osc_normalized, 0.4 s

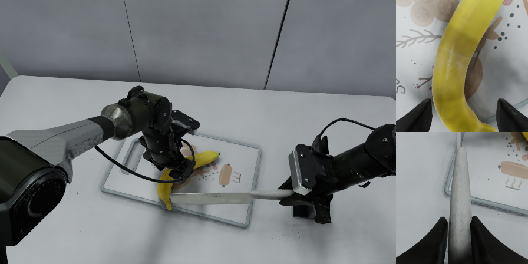R 290 -139 126, -4 56 -83, 100 9 1, 18. L 351 102 63, -4 -12 -99, -57 -81 12, 58. Camera 18 8 710, 57 6 -82, 10 -99 0

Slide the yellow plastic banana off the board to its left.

[0.000, 0.000, 0.000, 0.000, 0.000, 0.000, 1.00, 0.148, -0.140, -0.005, -0.122, -0.044, -0.330, -0.17]
